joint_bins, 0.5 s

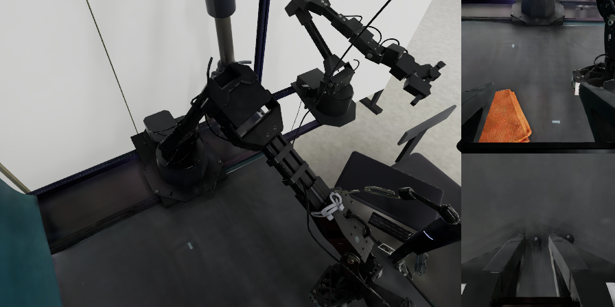R joints 19 30 3 -6 44 23, -150 2 14, 0 23 -97, 100 0 0, 16. L joints 0 -55 68 -2 -15 1, 0 182 275, 0 -98 -20, -100 0 2, 66. Camera 122 -2 712, -30 -52 -80, -86 50 0

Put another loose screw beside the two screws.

131 106 140 130 140 129 103 128 128 128 128 128 128 255
